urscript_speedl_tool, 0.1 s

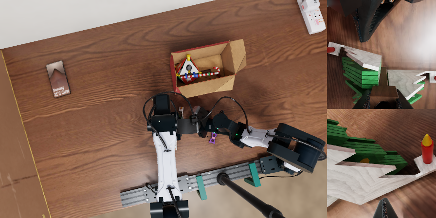R 107 1004 76, -84 50 20, 41 34 85, 0. L 51 912 45, 31 95 2, 7 0 -100, 18. Camera 1043, 0 99 13, 100 0 0

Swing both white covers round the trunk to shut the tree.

speedl(in_tool([-0.014, -0.017, -0.013, -0.01, 0.00, -0.20]), a=5) # right
rq_move(255) # right
speedl(in_tool([-0.002, -0.003, 0.005, 0.25, -0.03, -0.68]), a=5) # left
rq_move(255) # left
